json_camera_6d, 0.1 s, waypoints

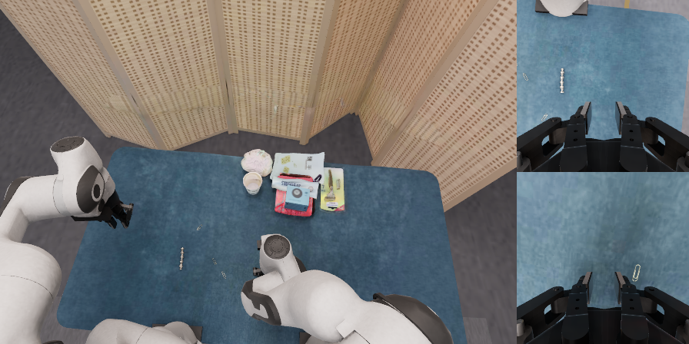R 48 360 1085, 0 51 86, 100 -8 5, 27. L -424 155 943, 2 67 74, -100 3 0, 29. Camera 1185, 0 -45 -90
{"right": {"position": [0.048, 0.360, 1.085], "rotation": [-0.098, -0.857, 0.506, 0.995, -0.085, 0.049], "gripper": 0.027}, "left": {"position": [-0.424, 0.155, 0.943], "rotation": [0.021, 0.744, -0.668, -1.000, 0.027, -0.001], "gripper": 0.029}}

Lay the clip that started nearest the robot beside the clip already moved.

{"right": {"position": [-0.039, 0.361, 1.090], "rotation": [-0.287, -0.834, 0.471, 0.958, -0.259, 0.125], "gripper": 0.027}, "left": {"position": [-0.424, 0.154, 0.943], "rotation": [0.022, 0.744, -0.667, -1.000, 0.028, -0.001], "gripper": 0.029}}
